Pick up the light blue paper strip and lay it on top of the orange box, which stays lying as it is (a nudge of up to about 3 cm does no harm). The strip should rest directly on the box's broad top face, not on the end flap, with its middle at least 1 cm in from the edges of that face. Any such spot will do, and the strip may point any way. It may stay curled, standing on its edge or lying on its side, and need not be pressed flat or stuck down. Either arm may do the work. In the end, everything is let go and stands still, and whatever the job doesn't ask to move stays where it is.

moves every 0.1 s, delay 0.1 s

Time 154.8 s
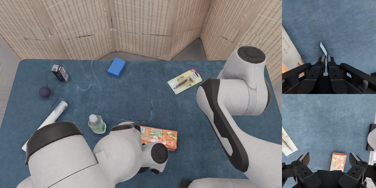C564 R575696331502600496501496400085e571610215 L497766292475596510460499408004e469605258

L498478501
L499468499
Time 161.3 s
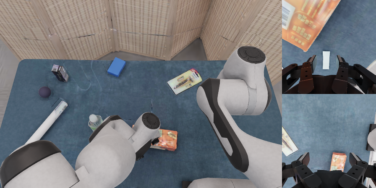C564 R575696331502600496501496400085e571610215 L490757299476596487545499411042e464604249

L499498501
hold
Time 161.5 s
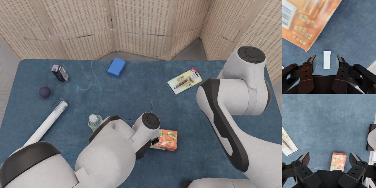C564 R575696331502600496501496400085e571610215 L490757299476596488545500411042e464604248

hold
hold
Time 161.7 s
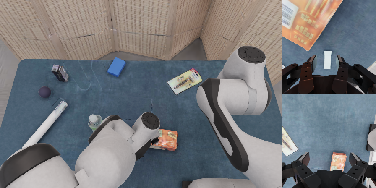C564 R575696331502600496501496400085e571610215 L490756300476596488545501411042e464604248

L501500498
L501500498
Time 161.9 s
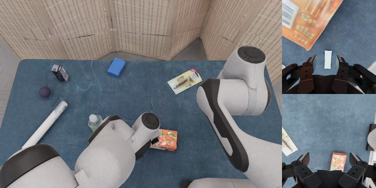C564 R575696331502600496501496400085e571610215 L490756299475596488545501411042e464604248

L499507498
L497513497
L496519497500499499500
L497524496
